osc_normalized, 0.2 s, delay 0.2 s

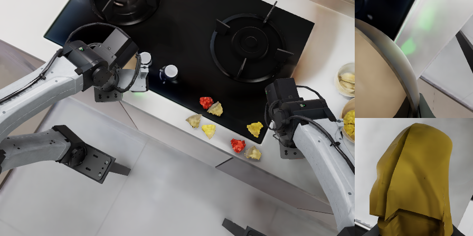R 284 -218 89, 17 -43 -89, -91 -42 3, 36. L 211 289 84, 17 14 -97, -83 -51 -22, 5. Camera 44 10 813, 22 11 -97, 44 -90 0

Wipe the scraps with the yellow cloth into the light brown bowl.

[0.015, 0.024, 0.017, -0.004, 0.004, 0.155, 0.37, -0.062, -0.146, -0.004, -0.001, 0.004, -0.087, 0.97]
